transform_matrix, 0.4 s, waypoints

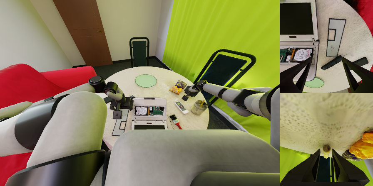R 593 -425 32, 31 -36 -88, 76 65 0, 34. L 344 173 156, 0 -2 -100, 2 100 -2, 89. Base. Camera 61 61 602, 70 1 -71, 0 -100 -1
right matrix: -0.573 0.759 0.309 0.593 0.667 0.651 -0.362 -0.425 -0.476 -0.001 -0.880 0.032; gripper: 0.034
left matrix: -1.000 0.022 0.004 0.344 0.022 1.000 -0.019 0.173 -0.005 -0.019 -1.000 0.156; gripper: 0.089
base: 0.000 0.000 0.000

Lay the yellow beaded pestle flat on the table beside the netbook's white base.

right matrix: -0.603 0.748 0.278 0.554 0.663 0.663 -0.347 -0.419 -0.444 -0.025 -0.896 0.102; gripper: 0.023
